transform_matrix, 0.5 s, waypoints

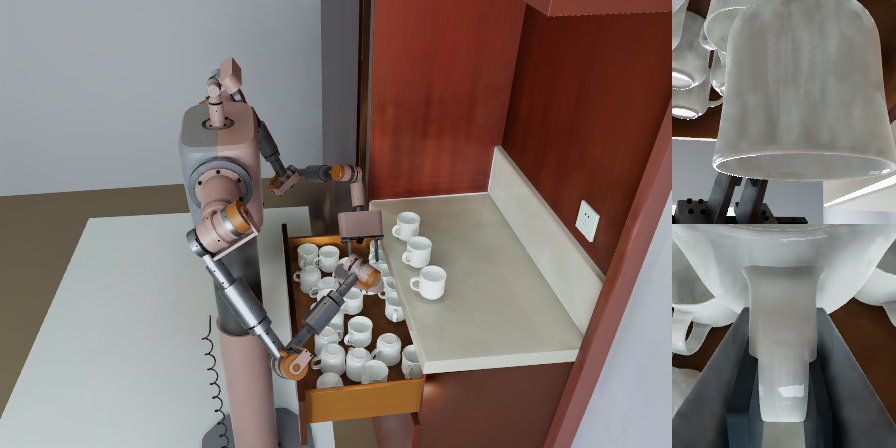R 408 -129 196, 25 53 -81, 88 -47 -4, 9. L 424 -24 233, 0 -68 -73, 100 2 -3, 78. Camera 111 -1554 1440, 12 82 -56, 99 -14 0
right matrix: 0.402 0.880 0.253 0.408 0.701 -0.473 0.533 -0.129 0.589 -0.036 -0.807 0.196; gripper: 0.009
left matrix: -0.037 0.999 -0.004 0.424 0.729 0.024 -0.684 -0.024 -0.684 -0.028 -0.729 0.233; gripper: 0.078

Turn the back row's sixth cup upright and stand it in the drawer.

right matrix: 0.621 0.644 0.446 0.399 0.509 -0.764 0.396 -0.133 0.596 -0.019 -0.802 0.189; gripper: 0.000
left matrix: -0.039 0.999 -0.010 0.424 0.734 0.022 -0.679 -0.015 -0.678 -0.034 -0.734 0.230
